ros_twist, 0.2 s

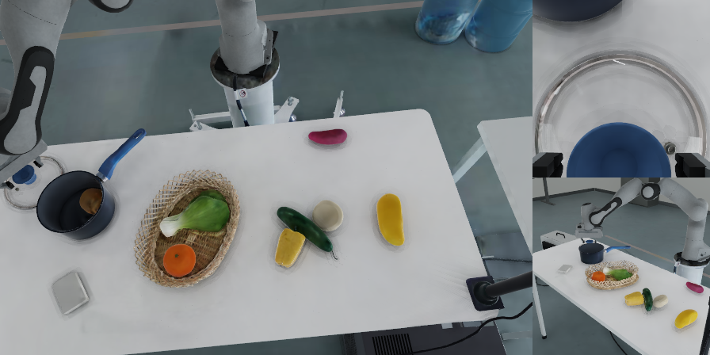R 593 -459 51, -1 0 -100, 88 -47 -1, 76. Camera 836 356 895, -42 -16 -89, -26 96 -5

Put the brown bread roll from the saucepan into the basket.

twist: {linear: {x: 0.000, y: 0.000, z: 0.071}, angular: {x: 0.01, y: 0.00, z: 0.00}}
gripper: {position: 0.078}
